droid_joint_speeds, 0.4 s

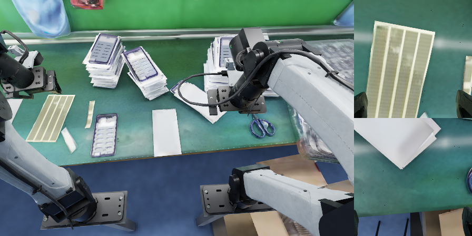R joints 6 61 53 -65 3 6, 212 -195 138, 28 -1 -96, -1 -100 1, 98. L joints 30 99 75 -52 9 20, 333 367 102, 29 -2 -96, 14 -99 6, 84. Camera -91 -5 562, 55 -8 -83, -8 -100 4

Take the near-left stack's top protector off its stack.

[-0.56, 0.02, 0.14, -0.13, -0.17, -0.53, 0.00, -0.42, -0.08, 0.06, -0.05, -0.12, -0.54, 0.15]
